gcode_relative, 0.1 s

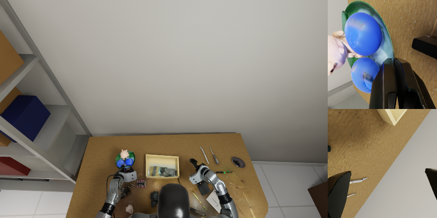R 328 -130 150, 62 34 -71, 42 63 66, 81. L 283 295 114, 70 -2 -71, -71 -14 -69, 3. Camera -64 45 1123, 64 3 -76, 6 -100 1

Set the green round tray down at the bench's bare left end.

T1 G91 G1 X0.1 Y0.1 Z0.3 A0.0 B0.0 C0.0 S81.8
T2 G91 G1 X-0.8 Y17.3 Z-0.6 A-0.1 B-0.1 C3.6 S0.0
